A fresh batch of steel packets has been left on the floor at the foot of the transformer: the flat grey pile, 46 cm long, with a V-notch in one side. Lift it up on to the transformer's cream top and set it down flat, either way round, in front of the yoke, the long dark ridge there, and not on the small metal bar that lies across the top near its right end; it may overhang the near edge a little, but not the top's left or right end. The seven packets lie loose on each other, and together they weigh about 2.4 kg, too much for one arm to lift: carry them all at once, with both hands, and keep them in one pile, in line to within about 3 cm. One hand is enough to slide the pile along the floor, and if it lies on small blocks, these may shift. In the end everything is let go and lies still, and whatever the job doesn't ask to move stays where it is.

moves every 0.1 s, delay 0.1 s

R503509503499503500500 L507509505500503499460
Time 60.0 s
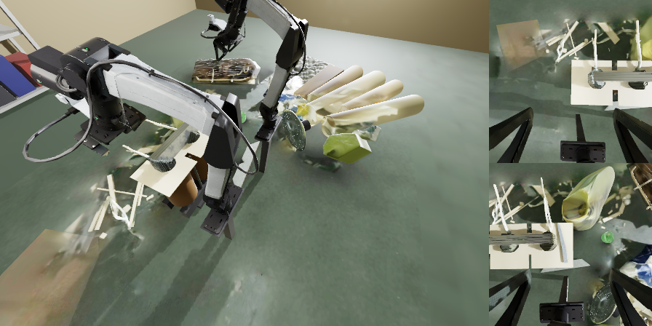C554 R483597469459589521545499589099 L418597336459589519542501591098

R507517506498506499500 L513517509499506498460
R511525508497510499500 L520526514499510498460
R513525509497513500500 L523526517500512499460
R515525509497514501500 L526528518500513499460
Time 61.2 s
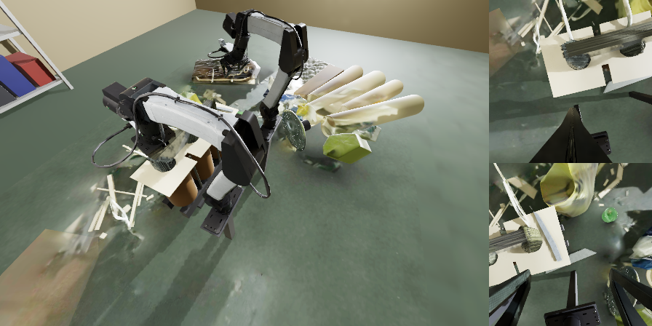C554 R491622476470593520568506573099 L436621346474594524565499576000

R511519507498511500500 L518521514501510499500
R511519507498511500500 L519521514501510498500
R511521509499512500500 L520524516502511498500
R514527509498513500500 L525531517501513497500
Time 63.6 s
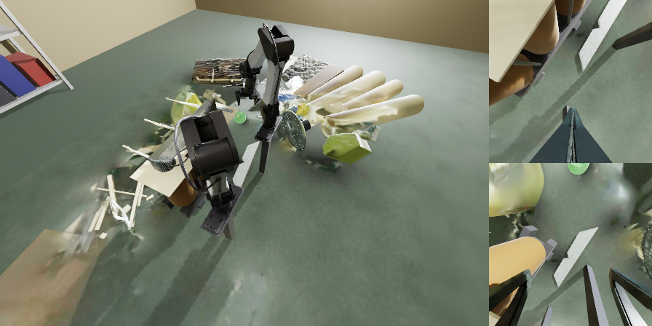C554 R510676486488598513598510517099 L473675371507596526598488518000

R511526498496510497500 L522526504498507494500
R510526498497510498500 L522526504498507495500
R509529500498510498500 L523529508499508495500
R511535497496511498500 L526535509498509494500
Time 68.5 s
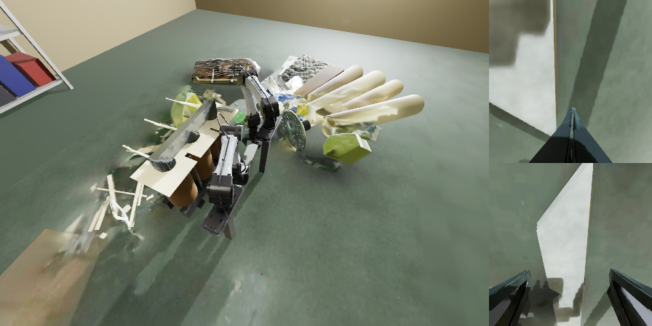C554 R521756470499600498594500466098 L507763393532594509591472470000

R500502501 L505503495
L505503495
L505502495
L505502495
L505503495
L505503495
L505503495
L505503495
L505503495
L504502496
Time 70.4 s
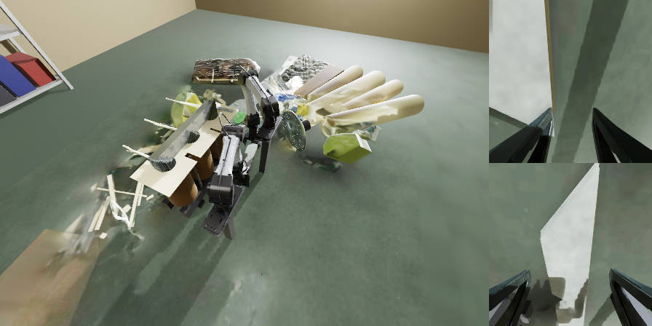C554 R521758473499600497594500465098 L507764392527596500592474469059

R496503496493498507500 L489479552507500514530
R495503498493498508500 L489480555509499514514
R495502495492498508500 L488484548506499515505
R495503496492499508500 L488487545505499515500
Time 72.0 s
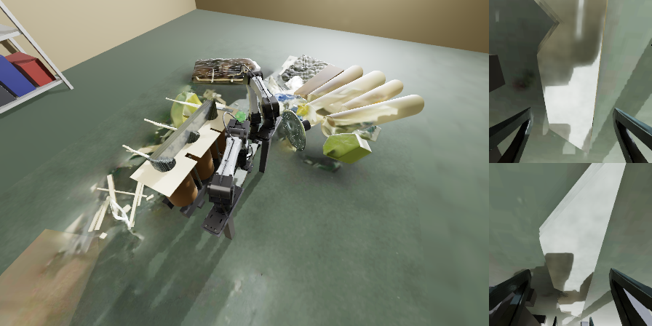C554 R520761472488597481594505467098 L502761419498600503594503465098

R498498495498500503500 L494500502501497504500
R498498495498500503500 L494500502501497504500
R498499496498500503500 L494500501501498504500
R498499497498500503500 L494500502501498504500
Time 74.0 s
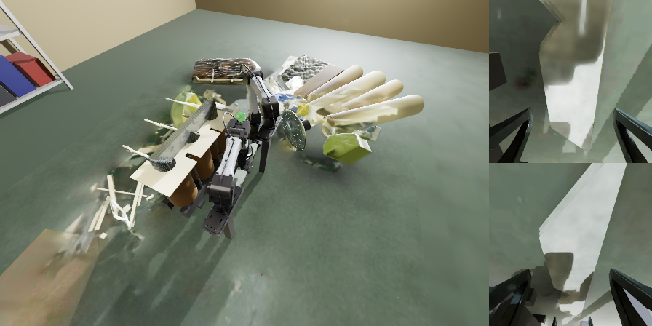C554 R519762472488597481594505467098 L502761418496600503594505466098

R498499497498500503500 L496501501501498503500
R498498496498500503500 L496500501
R498498495498500503500 L496500501
R498501496497500505500 L495503502501498503500
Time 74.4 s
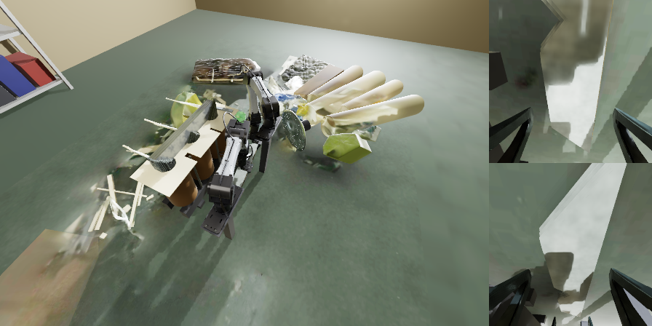C554 R519762472488597481594505467098 L501761418495600503594505466098

R498503497496500506500 L494506502501498504500
R499504495496500507500 L493507502501498505500
R499504495497499506500 L494508502501498504500
R498505495497499505500 L495507503501498503500
R497504496497499504500 L496506503501498503500
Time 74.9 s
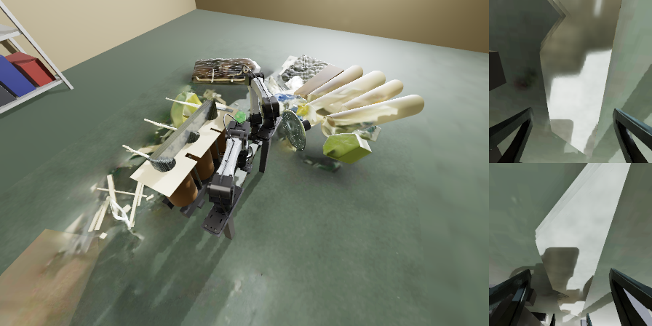C554 R520764472485597479594507467098 L501764419494600503594507467098

R497504496498500504500 L496506502501498503500
R498504496498500504500 L496507502501498503500
R498504496498500504500 L497507502
R498505497498500504500 L497507502
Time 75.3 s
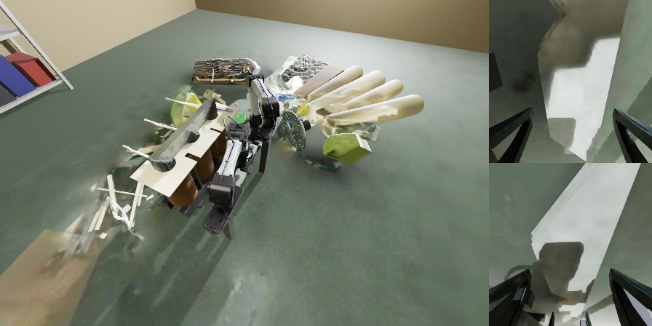C554 R520766471485597478594507467098 L501766419493600504594507467098

R497505498498500503500 L497507502
R497504498498500503500 L496506502
R498504496498500503500 L496506502
R498505495498500503500 L496507502
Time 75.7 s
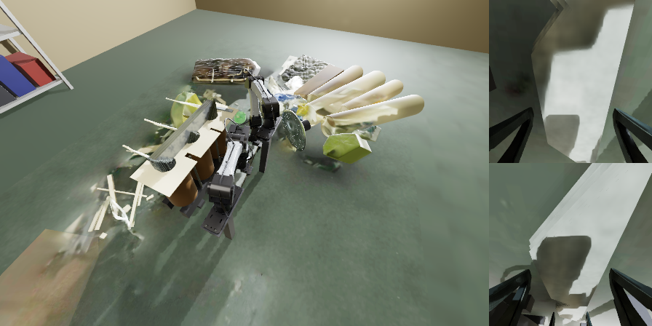C554 R520768472485597479594508467098 L501768419493600503594508467098

R498504495498500503500 L496506502
R498504496498500503500 L496506502
R498505498498500503500 L496507502
R498504497498500503500 L496506502
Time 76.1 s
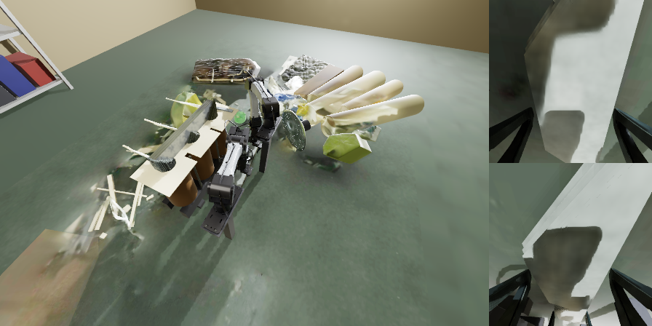C554 R520770472485597479594508467098 L501771419493600503594508467098

R498505496498500503500 L496507502
R498505495497500503500 L496507502
R498504495498500503500 L496505503
R500500500500500500500 L500500500500500500500
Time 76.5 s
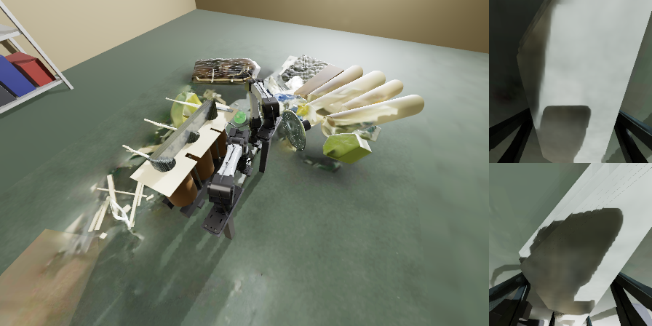C554 R520772472485597479594508467098 L501772419493600503594507467098

R500500500
R501499499
R500498499
R500497500
R500496500
R499495502
R499495503
R499494503 L499499499
R499493503 L499498499
R499492503 L499498499
R498491504 L499497499
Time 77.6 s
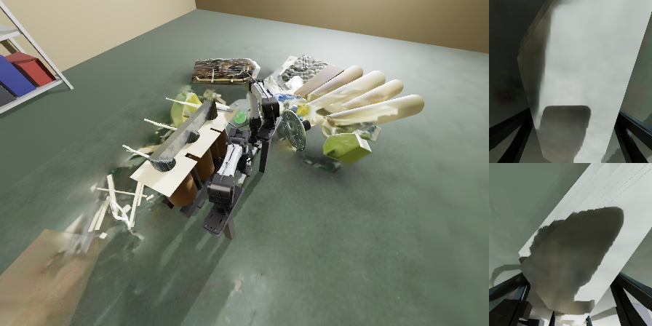C554 R520772472485596479594507467098 L501772419493600503594507467098

R498491503 L499496500
R498491505 L498495500
R498491506 L498495500
R498492507 L498495500
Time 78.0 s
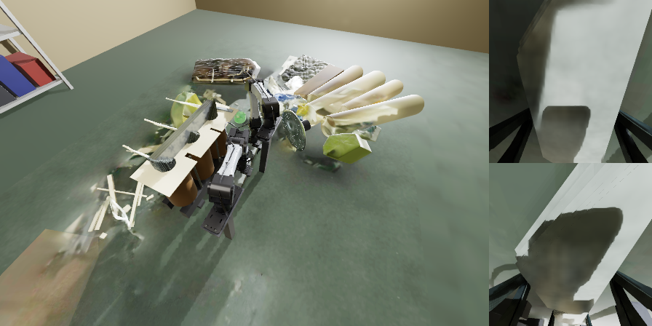C554 R520772471485596478594507467098 L501772418493600503594507467098

R498492507 L499495502
R498492507 L499495502
R497492507 L499495502
R497492507501500502500 L499495502
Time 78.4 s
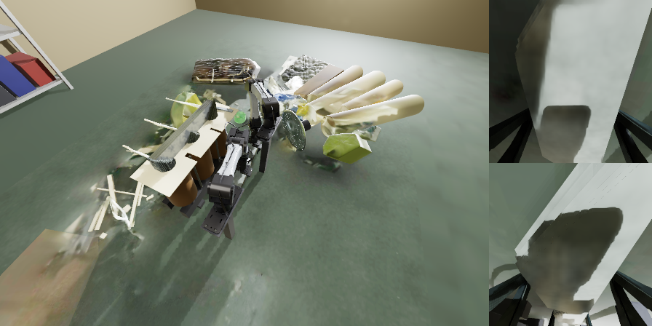C554 R520772471485596478594507467098 L501772418493600503594507467098

R496494508502500503500 L499495502
R496494508502500503460 L499495502500500500460
R496494508502500503460 L499495503500500500460
R498494507501500502460 L499494506501500500460
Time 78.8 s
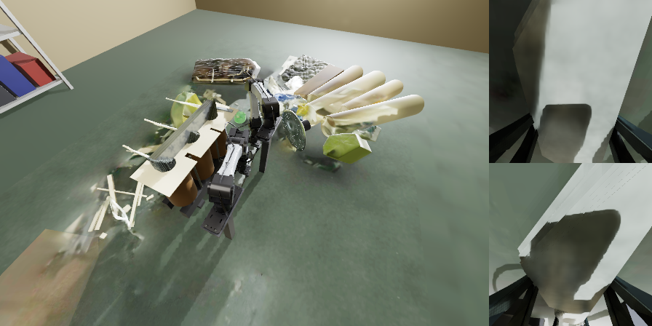C554 R519771471484596478594508467077 L500773417493600502594507467077

R498494506501500502460 L499494506501500500460
R498494506501500502460 L499494506501500500460
R498494506501500502460 L499494506501500500460
R492480514502500503490 L501476523505499500490
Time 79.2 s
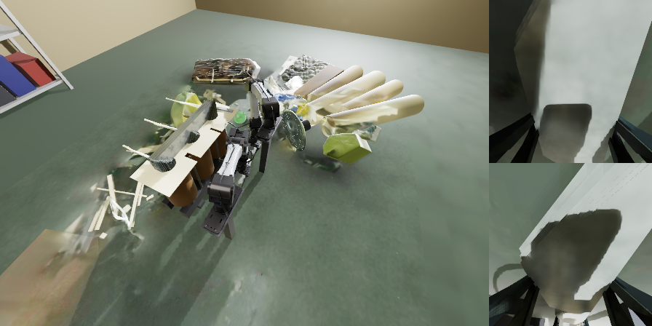C554 R519771471484596478594508467076 L500773417493600502594508467076

R486467522503500505490 L503458540510499500490
R486458523504501505490 L503446541510500500490
R486453523503501506490 L501436545510500500490
R485455519503501506490 L499436542509500501490
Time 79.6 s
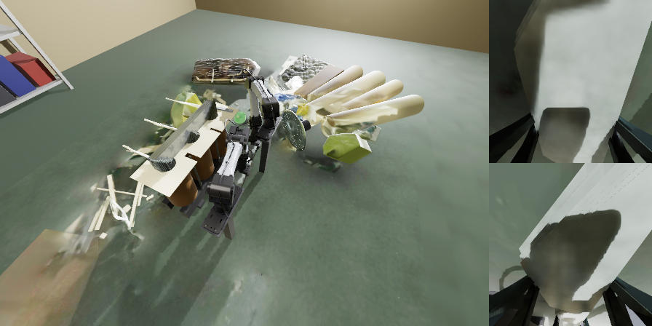C554 R520766472485597479594507467076 L501769418494600504594507467076

R485460515503502506490 L498440539509501501490
R488473511502502505490 L499456530507501501490
R490484510501502505490 L499470524505502501490
R492491509501502504490 L499479521504502501490
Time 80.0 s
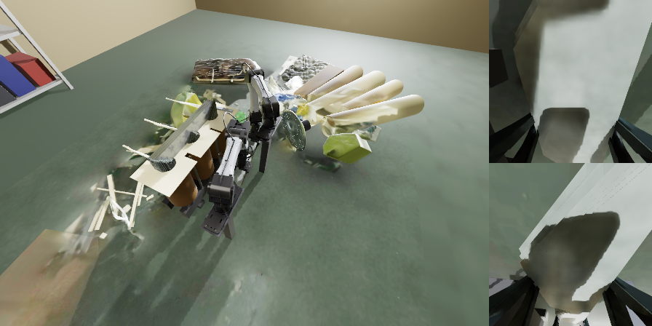C554 R520759472485597479594507468076 L501761418494600503594507468076

R492491510501502504490 L499479521504502501490
R493493509501502504490 L499482518503502501490
R494494507501502503490 L499485515503502501490
R494495507501502503490 L499487512502502501490
R495496506500502503490 L498489510
R496497504 L498491508501502501490
R496498505 L497492506
R496499505500502502490 L497494504500502501490
R496498505 L497494505
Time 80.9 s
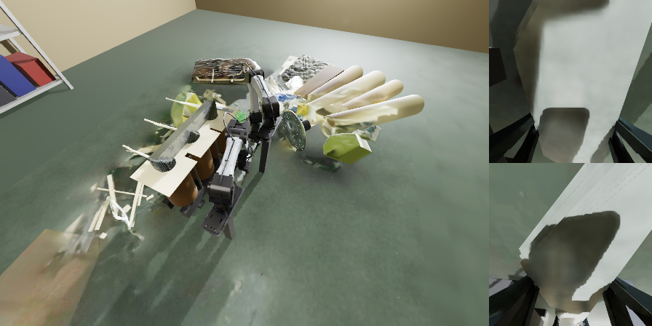C554 R520759471486597479594507467076 L501762417494600503594506467076

R495497507 L497493507
R495497508 L497493507
R495497508501501502490 L497493507
R495496508 L497493507
R495496508 L497493507
R495496508501501502490 L497493507
R495496508501501503490 L497493508
R495496509501501502490 L497493508
R495490507501502502490 L496485508
R495483507502502502490 L496477509502502502490
R495469503501503502490 L493463506502503502490
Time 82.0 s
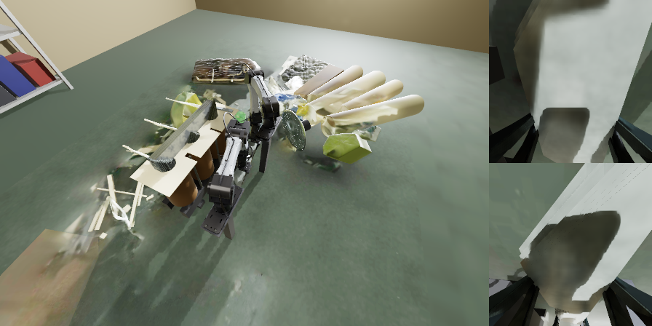C554 R520760470486597478594506467076 L501762416495600502594506467076

R493455503502503502490 L491450507502503502490
R491439506503503503490 L489436510503503502490
R489431507504504504490 L486429511505504503490
R490428503503504504490 L487425507505504503490
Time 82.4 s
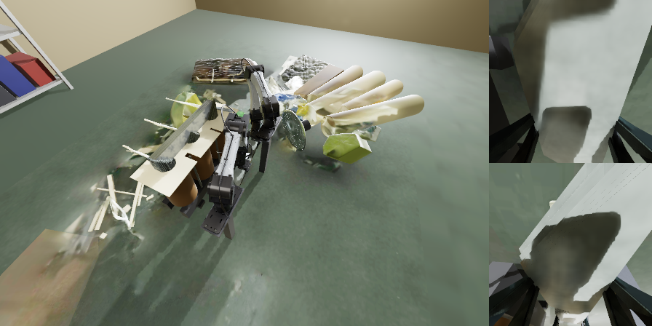C554 R520748466486597478593505464076 L500750413496600500593504464076

R491429499503504504490 L488425503504504503490
R492431499503504504490 L490426502504503503490
R493431497503504504490 L492425500503503503490
R492432496503503504490 L493426499503503503490
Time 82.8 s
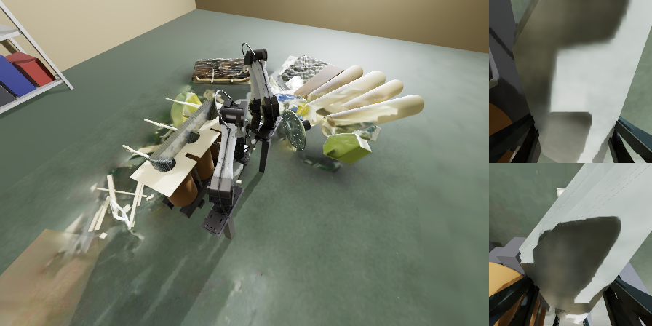C554 R520727464486597479592505462076 L498729411496600501592504461076

R491433496503503504490 L493427498504502503490
R489435498503502504490 L492429498504502503490
R489436498503502504490 L492430498504502503490
R488437496503502505490 L491431499504502503490
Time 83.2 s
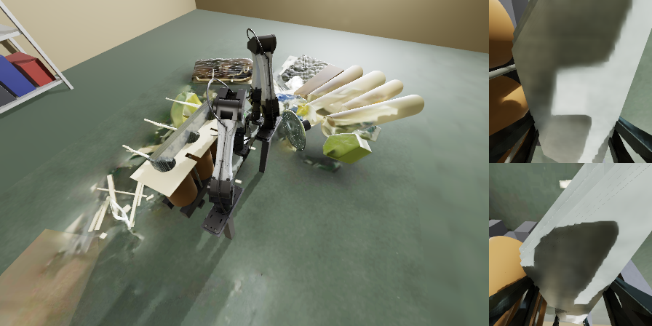C554 R520705460486597479592505461076 L497708407496600501592504461076

R486437497503503505490 L489432499504502503490
R484437496503503505490 L487431499504502503490
R481436497503502506490 L486430499505502503490
R476434499504502507490 L483429501506501503490
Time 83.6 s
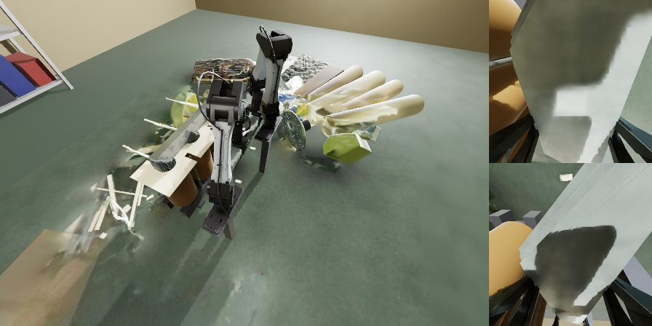C554 R519686455487597479592503460076 L496689403497600498591502460076

R472431501505501508490 L481427503508500504490
R467431498505501509490 L476427501508501504490
R463430496505502509490 L472427501508501504490
R456434492505503509490 L464432498509502504490
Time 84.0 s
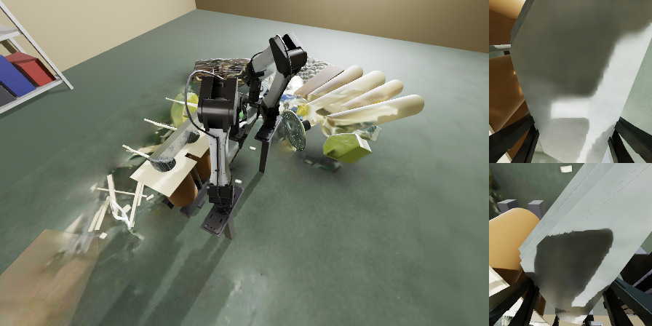C554 R515668450488597478592502460076 L492670397498600497592501460076

R450437487505503510490 L458436495509502504490
R449449485505504510490 L456447493509503504490
R451458484504504510490 L458456493509503504490
R455464484504505510490 L463463494509504503490
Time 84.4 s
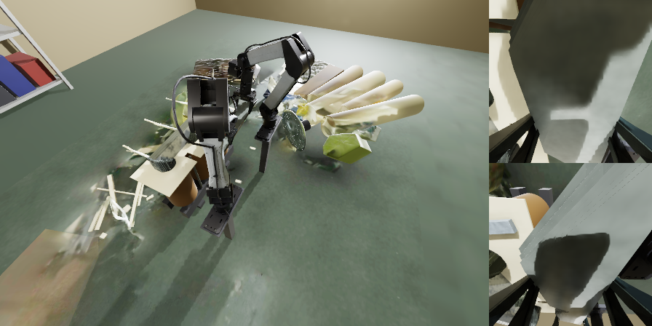C554 R503654443487597479592503460076 L480657391496600497591502459076

R455470482503504509490 L464470492509503502490
R453474481502503508490 L463474491509502501490
R451476482502502508490 L463476491509502501490
R450479482501502509490 L462480491509502501490
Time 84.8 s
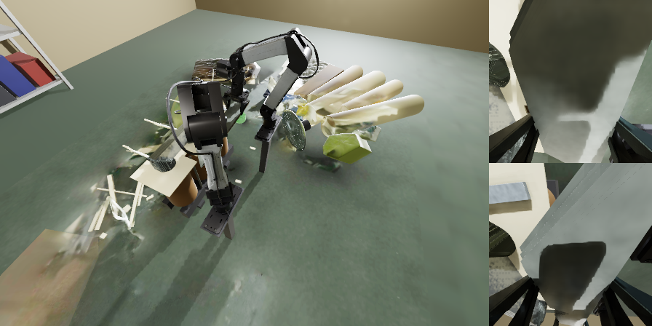C554 R492651436487597481591504458076 L468653384495600497590503457076

R449483482501502509490 L461484491509502501490
R450485483501502509490 L462486493509502501490
R452486487502502510490 L465489495510502501490
R456486492502502510490 L469490499510501501490
